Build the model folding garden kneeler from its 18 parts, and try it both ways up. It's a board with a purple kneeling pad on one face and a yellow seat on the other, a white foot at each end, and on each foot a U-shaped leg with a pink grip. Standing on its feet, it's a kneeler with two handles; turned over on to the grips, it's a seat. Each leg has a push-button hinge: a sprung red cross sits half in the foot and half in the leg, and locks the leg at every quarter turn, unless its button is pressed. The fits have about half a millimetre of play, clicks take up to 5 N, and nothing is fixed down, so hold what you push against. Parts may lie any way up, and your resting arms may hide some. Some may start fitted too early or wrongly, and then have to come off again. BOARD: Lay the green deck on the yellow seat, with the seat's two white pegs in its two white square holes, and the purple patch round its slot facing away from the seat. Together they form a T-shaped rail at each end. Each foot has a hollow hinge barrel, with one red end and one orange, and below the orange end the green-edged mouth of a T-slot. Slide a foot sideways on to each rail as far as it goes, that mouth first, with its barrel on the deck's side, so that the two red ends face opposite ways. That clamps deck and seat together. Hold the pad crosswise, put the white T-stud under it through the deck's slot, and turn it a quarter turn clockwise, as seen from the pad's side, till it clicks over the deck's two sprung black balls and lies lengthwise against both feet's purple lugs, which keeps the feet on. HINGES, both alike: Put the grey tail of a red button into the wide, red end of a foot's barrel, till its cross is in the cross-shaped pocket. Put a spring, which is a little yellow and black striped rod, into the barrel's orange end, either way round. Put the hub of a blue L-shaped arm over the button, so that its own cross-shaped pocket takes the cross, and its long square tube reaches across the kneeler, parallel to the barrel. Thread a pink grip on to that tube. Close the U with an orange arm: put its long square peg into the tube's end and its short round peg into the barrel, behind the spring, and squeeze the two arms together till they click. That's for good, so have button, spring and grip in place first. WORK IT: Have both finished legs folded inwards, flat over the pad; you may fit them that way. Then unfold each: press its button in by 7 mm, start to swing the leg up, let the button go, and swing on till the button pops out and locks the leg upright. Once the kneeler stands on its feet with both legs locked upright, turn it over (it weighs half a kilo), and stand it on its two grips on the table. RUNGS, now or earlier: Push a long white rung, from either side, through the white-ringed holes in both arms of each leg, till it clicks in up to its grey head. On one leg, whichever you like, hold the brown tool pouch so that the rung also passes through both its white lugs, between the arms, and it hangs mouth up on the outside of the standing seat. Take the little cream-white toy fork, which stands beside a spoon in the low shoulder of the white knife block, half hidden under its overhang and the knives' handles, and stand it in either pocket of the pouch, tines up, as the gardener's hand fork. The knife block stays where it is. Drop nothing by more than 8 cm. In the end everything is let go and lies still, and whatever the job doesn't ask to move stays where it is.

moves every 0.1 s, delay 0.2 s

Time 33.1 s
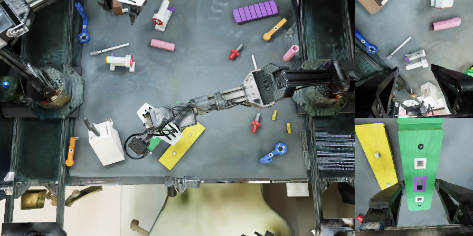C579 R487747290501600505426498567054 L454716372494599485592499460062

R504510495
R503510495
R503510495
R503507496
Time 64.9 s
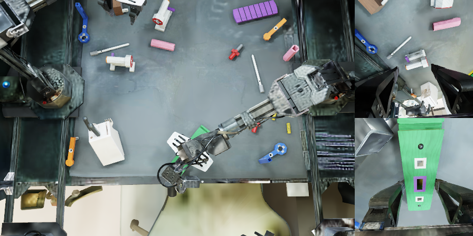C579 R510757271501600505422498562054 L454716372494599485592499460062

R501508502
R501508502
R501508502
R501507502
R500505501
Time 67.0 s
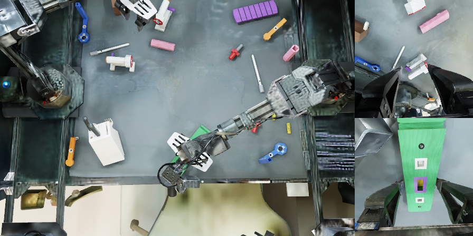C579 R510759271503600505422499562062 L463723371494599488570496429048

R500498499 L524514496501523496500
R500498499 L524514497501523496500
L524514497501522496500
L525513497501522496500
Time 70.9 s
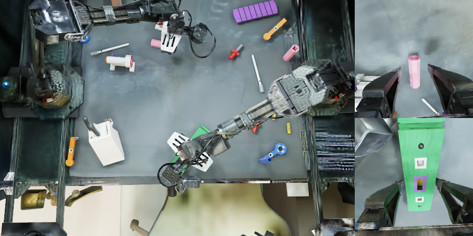C579 R510759271502600505422498562062 L491752367500600497475497403048

L500508500
L500507500
L500508500
L500508500
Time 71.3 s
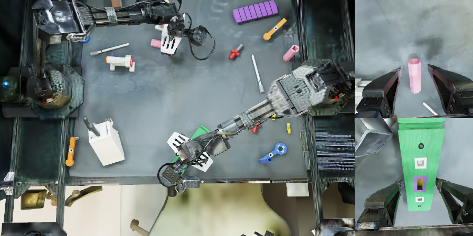C579 R510759271502600505422498562062 L491755367500600497474497403048

L500506500
L500503500
hold
hold
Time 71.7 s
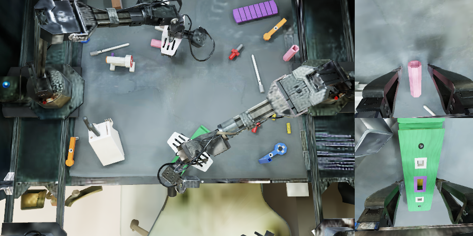C579 R510759271502600505422498562062 L491758367500600497474497403048

L499500500500500500460
L500500500500500500460
L500500500500500500466
L500499500500500500477
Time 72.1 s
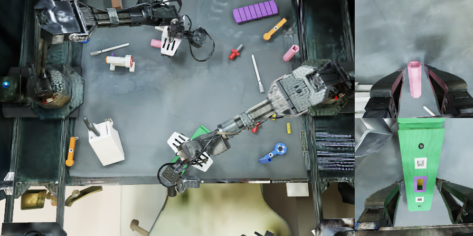C579 R510759271502600505422498562062 L491758367500600497474497403029

L500499500500500500477
L500500500500500500477
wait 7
L500494500
L500487500
L498482494500496500490
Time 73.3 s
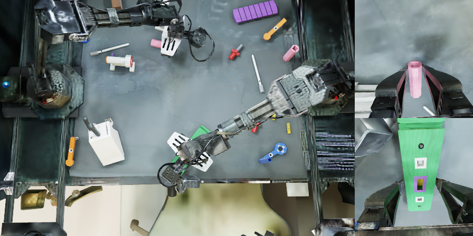C579 R510759271502600505422498562062 L491758367499600496474496403024

L497476488501492499490
L494478476501486497490
L488485468501481498490
L486492464501479498490
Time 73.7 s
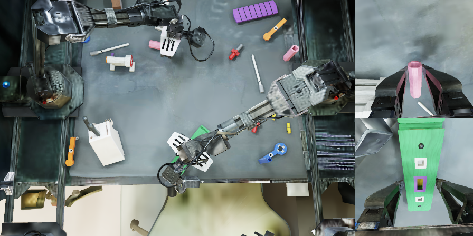C579 R510759271502600505422498562062 L489755364498600496481496402024

L485493463502479499490
L485494463502479499490
L484495464502479499490
L485495464501479498490
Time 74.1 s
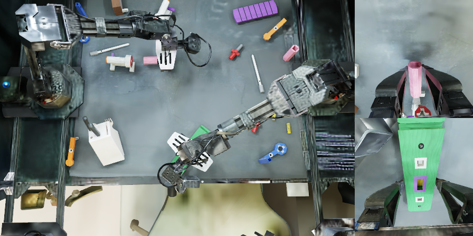C579 R510759271502600505422498562062 L485753351500600497507497400024

L485495465501479498490
L490496478501487499490
L491497481501489499490
L491498482501487499490
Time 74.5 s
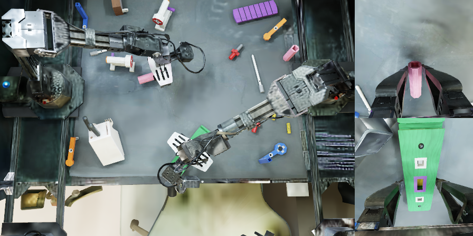C579 R510759271502600505422498562062 L480752337501600498532498405024

L491497481501487499490
L494498487501493499490
L496503492501495499490
L497506496501496499490
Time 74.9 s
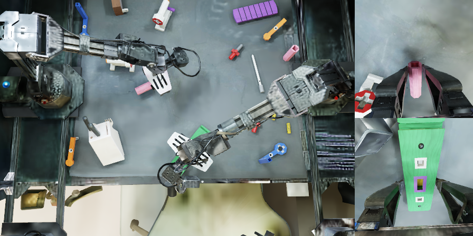C579 R510759271502600505422498562062 L477752330501600498546498411024

L497507496501496500490
L498507496501497500490
L497507498
L498508500
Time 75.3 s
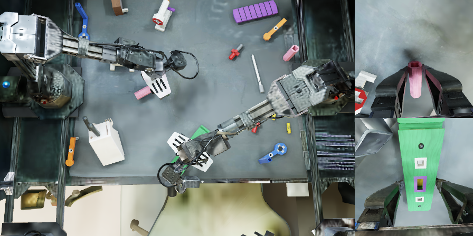C579 R510759271502600505422498562062 L477754327503600499550498413024

L498510501
L498512502
L498510502
L498506502
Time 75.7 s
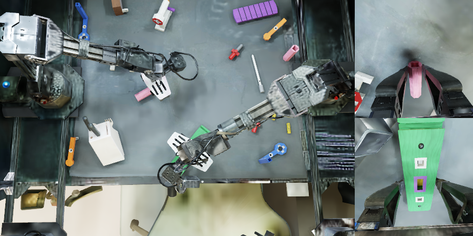C579 R510759271502600505422498562062 L477756327503600499550497414024

L497504502
L498504502
L498504502
L498504502
L498503501
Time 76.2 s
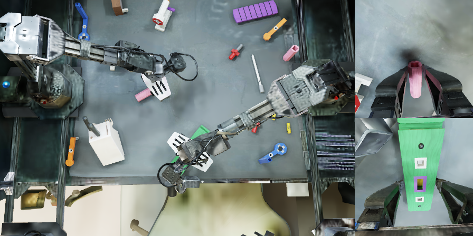C579 R510759271502600505422498562062 L477757327503600499550498414024

hold
hold
hold
hold
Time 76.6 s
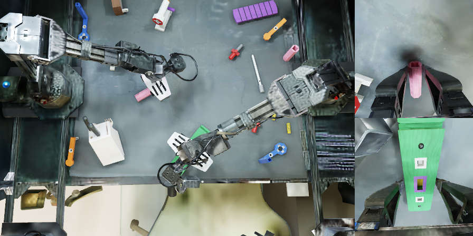C579 R510759271502600505422498562062 L476758327502600500551498414024

hold
R500494500 L499500500500499500514
R499487499 L499500500500499500512
R499476499500502500500 L500499500500500500509
R497465497499504502500
R497464498499512502500
R497468497499517502500
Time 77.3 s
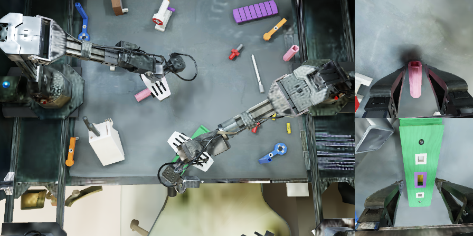C579 R511755272504600506422499563062 L476758327502600500551499414035

R498473498499520502500 L501493500
R498476499499522502500 L501487500
R497478499499523502500 L503474505500498499510
R497479499499522502500 L506462509499496498510
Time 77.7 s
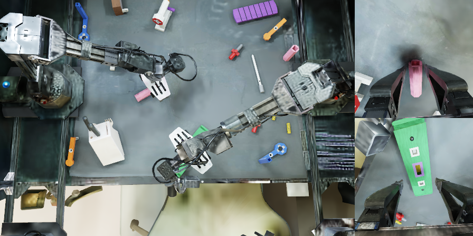C579 R511746271504600506437498578062 L475758327501600500551499414035

R497482500499520502500 L509462521499492498506
R497484501499517502500 L511467533498489499500
R497485502499516502500 L511471539498488500500
R497485501499515502500 L511474541498489499500
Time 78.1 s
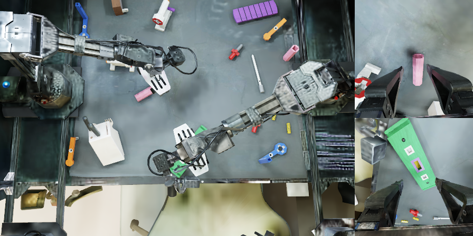C579 R511742271504600506460497592062 L475749331499600499555500417044

R497486501499515502500 L510477540498490500500
R496486502499515502500 L511480541498490500500
R496488501499510502500 L508487530499493500500
R496489501499510502500 L508488531499493500500
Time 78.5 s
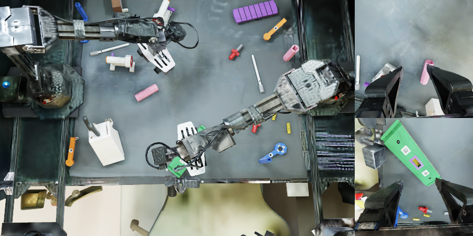C579 R511739271505600505478496597062 L477741344498600497566499425044

R497488501499513502500 L509487534499493500500
R497488502499515502500 L510485541498492500500
R496490502499511502500 L507488533499493499500
R496489502499511502500 L506489533499493500500
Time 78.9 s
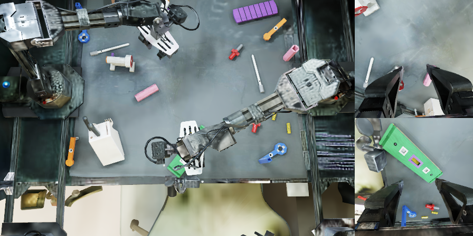C579 R511737271505600505492496600062 L479737354497600495572499431044

R496489502499512501500 L509488535499493500500
R497489502499514501500 L509487542498492500500
R497491502499511502500 L506489534499493499500
R497490502499511502500 L506490534499493499500
